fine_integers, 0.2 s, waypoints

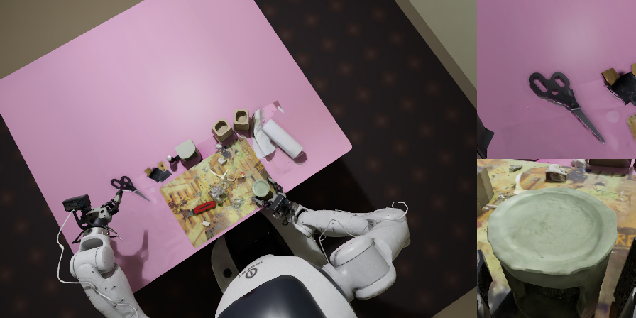R 288 -166 40, 93 38 -4, 38 -93 0, 98. L 565 335 232, 80 -25 -54, -28 -96 3, 120. Camera 316 -76 1202, 11 -7 -99, -53 -85 0
28753,-16559,4027,-20564,-4052,-19708,9787,56497,33458,23181,26045,-3573,14071,12020

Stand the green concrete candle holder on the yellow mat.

29130,-16503,4290,-20491,-3999,-19729,11648,56497,33458,23181,26045,-3573,14071,12020
